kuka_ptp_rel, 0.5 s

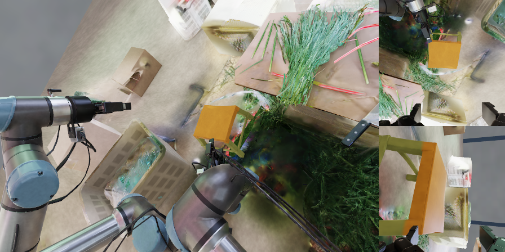R joints 148 -13 88 -236 -130 101, 428 300 279, 93 27 -25, 23 8 97, 87. L joints 73 -127 111 -104 -81 -15, 373 373 799, 51 1 -86, 0 100 0, 87. Camera 158 -208 1134, 31 61 -73, 24 -79 -56

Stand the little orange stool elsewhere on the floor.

R: PTP_REL {A1 1.58, A2 12.47, A3 -21.40, A4 -0.99, A5 -3.40, A6 -6.72}
